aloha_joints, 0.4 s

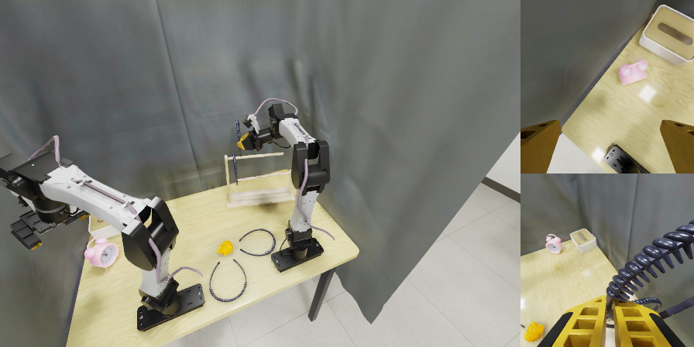R joints -10 87 85 -51 -63 -46, 365 -148 326, 42 84 -35, 88 -47 -7, 4. L joints 50 72 93 -83 0 12, 169 428 309, 30 35 -89, 62 -78 -9, 94. Camera -389 90 787, 72 -31 -62, -40 -92 0
[0.866, 1.261, 1.620, -1.453, 0.006, 0.212, 1.00, -0.182, 1.526, 1.490, -0.895, -1.107, -0.806, 0.04]

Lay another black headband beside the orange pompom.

[0.866, 1.261, 1.620, -1.453, 0.006, 0.212, 1.00, 0.064, 1.605, 1.870, -1.033, -0.927, -0.518, 0.00]
